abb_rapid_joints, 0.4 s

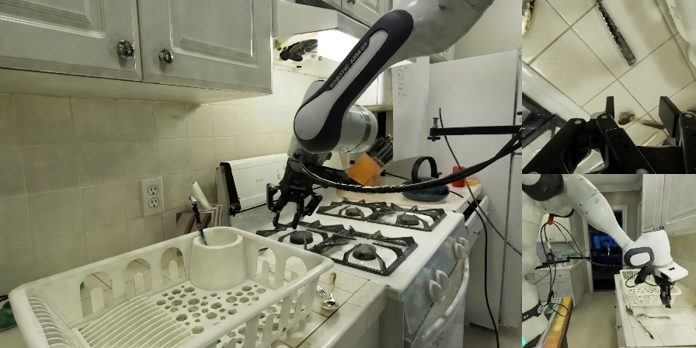R joints 0 23 -13 -117 16 158 28, 659 -148 129, 31 -3 -95, 75 63 23, 44. Camera 368 530 365, 46 -88 -15, -89 -46 -2
MoveAbsJ [-0.3,22.8,-12.6,-116.7,15.6,157.7,27.7], vmax, fine, tool0;
g_MoveTo 43.8;

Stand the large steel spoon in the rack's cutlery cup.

MoveAbsJ [-5.1,22.3,-14.3,-114.2,20.7,137.3,34.3], vmax, fine, tool0;
g_MoveTo 43.7;
